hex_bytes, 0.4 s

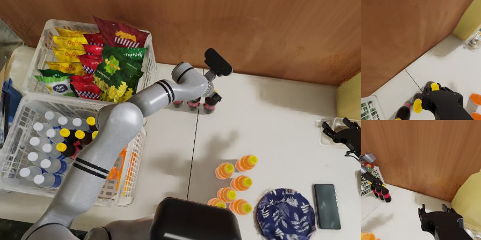R 494 743 219, -15 57 81, 98 -3 20, 64. L 123 834 367, 33 90 28, 64 0 -77, 27. Camera 1008, 0 95 30, 100 0 0

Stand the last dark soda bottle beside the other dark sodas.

8008008008008008000007FC80480C80C8207E9559
